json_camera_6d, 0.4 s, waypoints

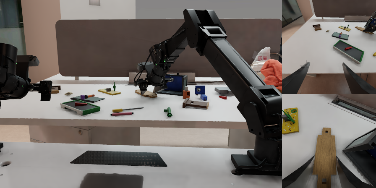R 31 -10 1103, -29 55 78, 90 -10 41, 55. L -336 2 796, 7 19 98, 100 2 -8, 87. Camera 264, 0 -97 -23
{"right": {"position": [0.031, -0.010, 1.103], "rotation": [-0.310, -0.826, 0.471, 0.905, -0.104, 0.413], "gripper": 0.055}, "left": {"position": [-0.336, 0.002, 0.796], "rotation": [0.033, -0.981, 0.193, 0.997, 0.019, -0.077], "gripper": 0.087}}

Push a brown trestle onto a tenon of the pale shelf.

{"right": {"position": [0.044, -0.053, 1.048], "rotation": [-0.260, -0.895, 0.363, 0.867, -0.051, 0.495], "gripper": 0.015}, "left": {"position": [-0.366, -0.033, 0.942], "rotation": [-0.073, -0.954, 0.292, 0.995, -0.050, 0.087], "gripper": 0.074}}
